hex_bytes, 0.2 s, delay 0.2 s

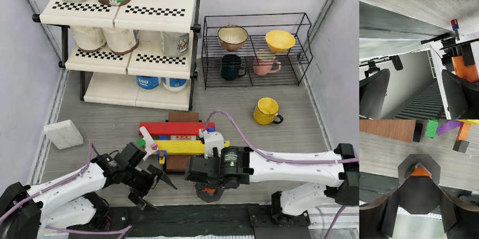R 90 803 284, -10 87 49, 98 0 20, 58. L -58 866 241, 65 73 -20, 52 -24 82, 80. Camera 953, -1 85 53, 100 1 0

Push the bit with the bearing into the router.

7FB805804800800800D478008008008008008003A3
